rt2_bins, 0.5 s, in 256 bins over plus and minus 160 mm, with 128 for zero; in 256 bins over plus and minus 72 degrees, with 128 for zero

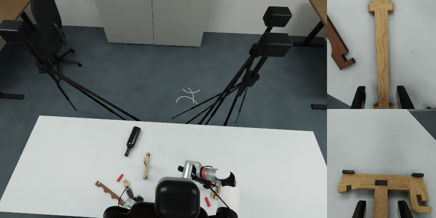R 269 -328 68, -15 -87 -46, -99 16 2, 42. L 106 218 61, 34 23 -91, 57 -82 0, 37. Camera 72 29 1395, 50 2 -87, 7 -100 1

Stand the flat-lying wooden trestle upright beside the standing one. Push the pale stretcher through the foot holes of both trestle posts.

0 129 125 125 126 126 126 39 128 129 128 128 128 128 66
